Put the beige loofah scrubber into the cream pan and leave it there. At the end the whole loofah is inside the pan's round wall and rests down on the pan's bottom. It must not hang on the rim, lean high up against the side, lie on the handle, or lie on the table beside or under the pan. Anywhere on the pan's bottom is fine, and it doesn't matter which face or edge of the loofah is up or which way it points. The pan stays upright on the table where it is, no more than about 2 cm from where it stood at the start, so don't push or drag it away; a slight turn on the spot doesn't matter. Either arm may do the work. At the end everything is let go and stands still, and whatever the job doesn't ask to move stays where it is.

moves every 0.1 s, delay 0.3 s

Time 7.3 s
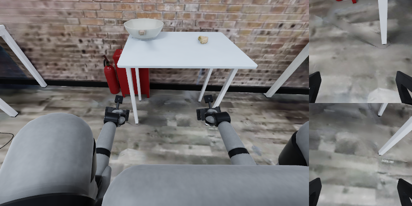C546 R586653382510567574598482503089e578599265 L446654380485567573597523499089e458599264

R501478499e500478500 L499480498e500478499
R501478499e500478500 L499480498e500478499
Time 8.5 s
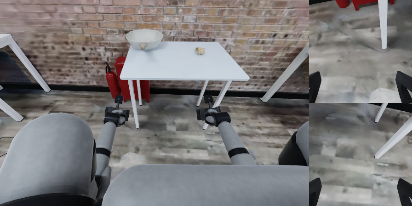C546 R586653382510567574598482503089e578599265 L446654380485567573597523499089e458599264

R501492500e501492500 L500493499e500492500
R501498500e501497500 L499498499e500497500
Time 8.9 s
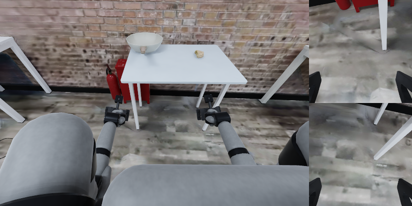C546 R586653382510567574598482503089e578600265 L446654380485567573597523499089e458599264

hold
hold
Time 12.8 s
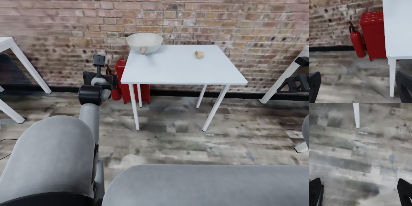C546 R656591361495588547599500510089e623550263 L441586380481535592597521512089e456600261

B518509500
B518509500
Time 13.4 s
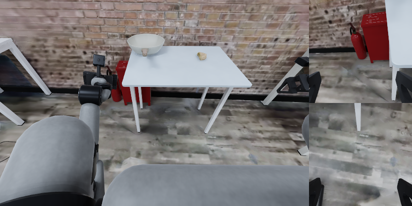C546 R656591360495588547599500510089e623550263 L441586380481535592597521512089e456600261

B518508500
B518509500
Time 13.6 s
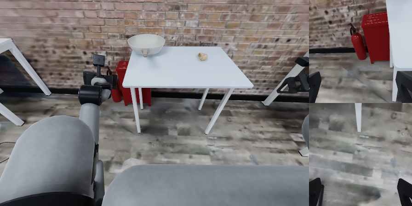C546 R656591360495588547599500510089e623550263 L441586380481535592597521512089e456600261

B518509500
B518509500
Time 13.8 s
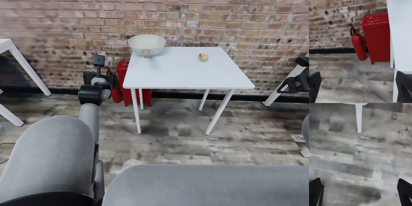C546 R656591360495588547599500511089e623550263 L441586380481535592597521512089e456600261

B517509500
B517509500
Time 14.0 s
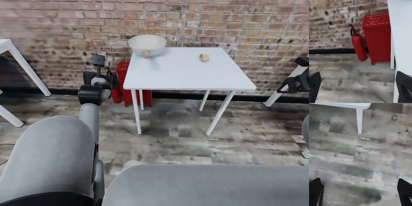C546 R656591360495588547599500511089e623550263 L441586380481535592597521512089e456600261

B517509500
B518508500
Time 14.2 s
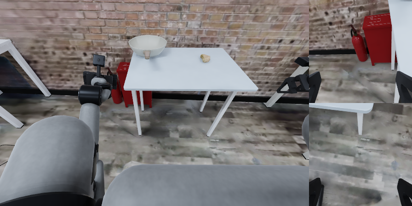C546 R656591360495588547599500511089e623550263 L441586380481535592597521512089e456600261

B518508500
B518508500
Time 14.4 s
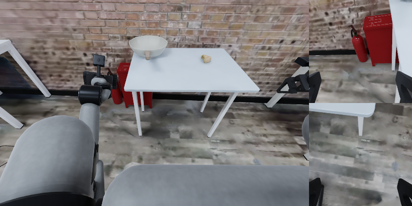C546 R656591360495588547599500511089e623550263 L441586380481535592597521512089e456600261

B518509500
B517509500
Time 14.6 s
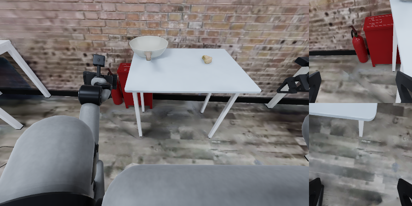C546 R656591360495588547599500511089e623550263 L441586380481535592597521512089e456600261

B518509500
B518509500
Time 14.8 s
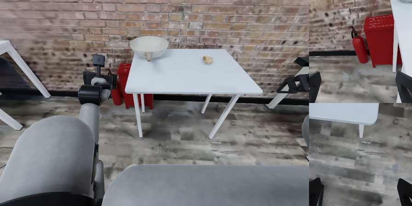C546 R656591360495588547599500511089e623550263 L441586380481535592597521512089e456600261

B518509500
B518509500
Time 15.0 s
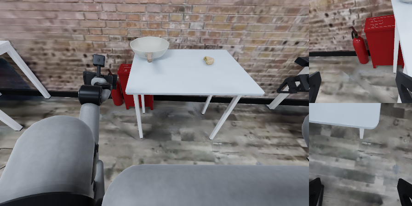C546 R656591360495588547599500511089e623550263 L441586380481535592597521512089e456600261

B517509500
B517508500
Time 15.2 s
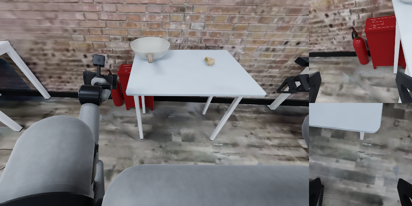C546 R656591360495588547599500511089e623550263 L441586380481535592597521512089e456600261

B517508500
B518508500
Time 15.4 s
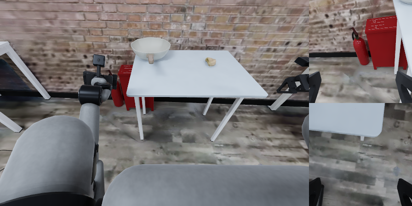C546 R656591360495588547599500511089e623550263 L441586380481535592597521512089e456600261

B518509500
B518509500
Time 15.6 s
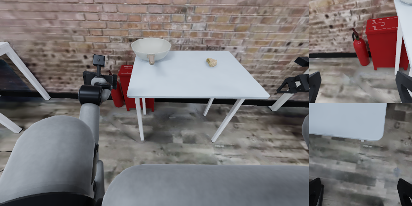C546 R656591360495588547599500511089e623550263 L441586380481535592597521512089e456600261

B518509500
B518509500
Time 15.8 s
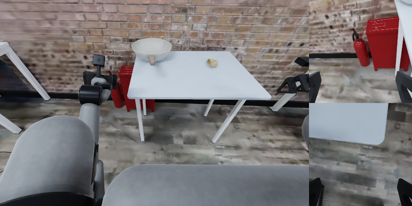C546 R656591360495588547599500511089e623550263 L441586380481535592597521512089e456600261

B518509501
B517509500
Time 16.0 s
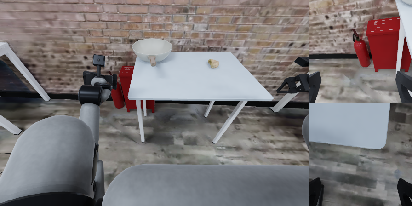C546 R656591360495588547599500511089e623550263 L441586380481535592597521512089e456600261

B517509500
B517508500
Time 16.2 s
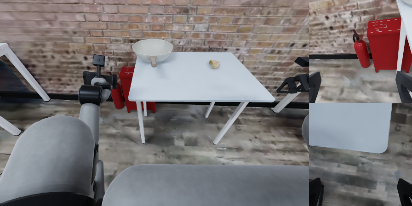C546 R656591360495588547599500511089e623550263 L441586380481535592597521512089e456600261

B517508500
B518508500
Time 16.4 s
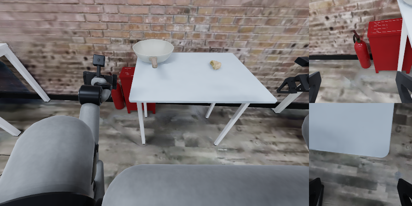C546 R656591360495588547599500511089e623550263 L441586380481535592597521512089e456600261

B518509500
B518509500
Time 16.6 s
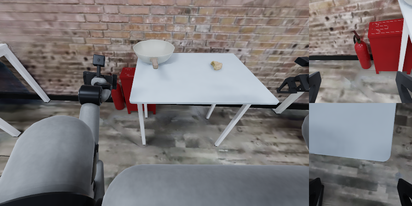C546 R656591360495588547599500511089e623550263 L441586380481535592597521512089e456600261

B518509500
B518509500
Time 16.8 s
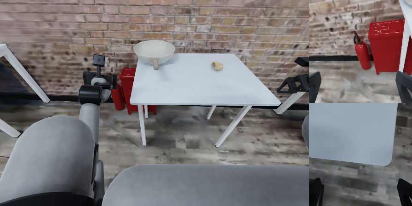C546 R656591360495588547599500511089e623550263 L441586380481535592597521512089e456600261

B518509500
B517509500
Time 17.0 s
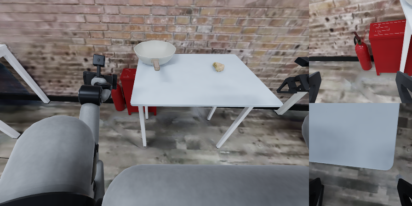C546 R656591360495588547599500511089e623550263 L441586380481535592597521512089e456600261

B517509500
B517508500
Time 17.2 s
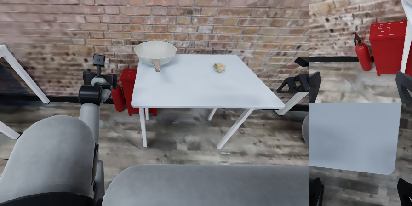C546 R656591360495588547599500511089e623550263 L441586380481535592597521512089e456600261

B518508500
B518508500
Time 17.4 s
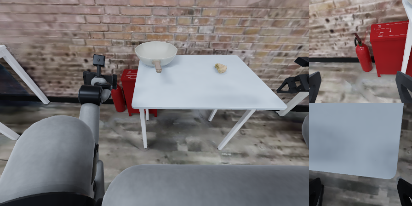C546 R656591360495588547599500511089e623550263 L441586380481535592597521512089e456600261

B518509500
B518509500
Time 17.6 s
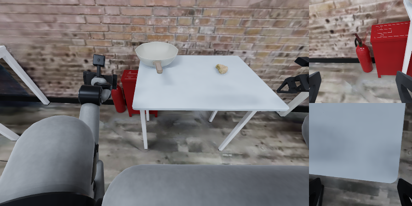C546 R656591360495588547599500511089e623550263 L441586380481535592597521512089e456600261

B518509500
B518509500
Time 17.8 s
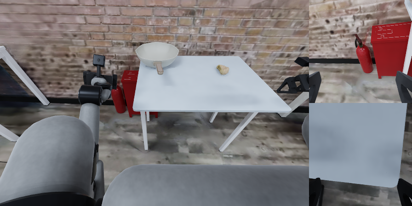C546 R656591360495588547599500511089e623550263 L441586380481535592597521512089e456600261

B517509500
B517509500
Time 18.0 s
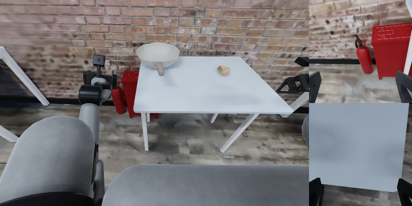C546 R656591360495588547599500511089e623550263 L441586380481535592597521512089e456600261

B517508500
B518508500
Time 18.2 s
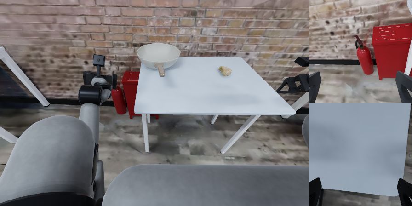C546 R656591360495588547599500511089e623550263 L441586380481535592597521512089e456600261

B518508500
B518509500
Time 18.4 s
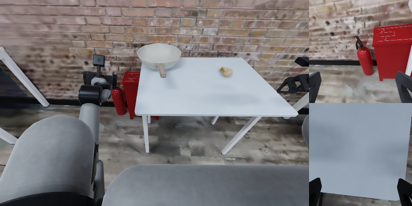C546 R656591360495588547599500511089e623550263 L441586380481535592597521512089e456600261

B518509500
B517509500
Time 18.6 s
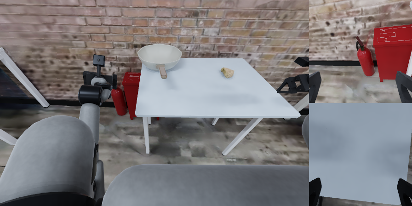C546 R656591360495588547599500511089e623550263 L441586380481535592597521512089e456600261

B517509500
B517509500
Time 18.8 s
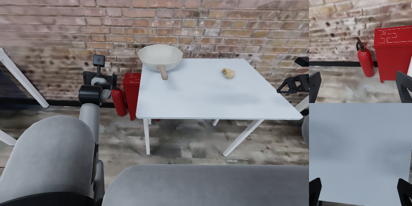C546 R656591360495588547599500511089e623550263 L441586380481535592597521512089e456600261

B518509500
B518508500
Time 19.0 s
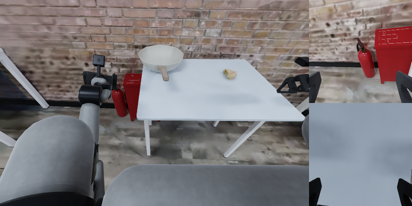C546 R656591360495588547599500511089e623550263 L441586380481535592597521512089e456600261

B518508500
B518508500
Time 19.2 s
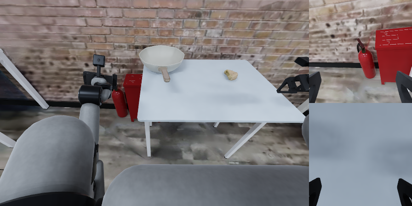C546 R656591360495588547599500511089e623550263 L441586380481535592597521512089e456600261

B517509500
B517509500
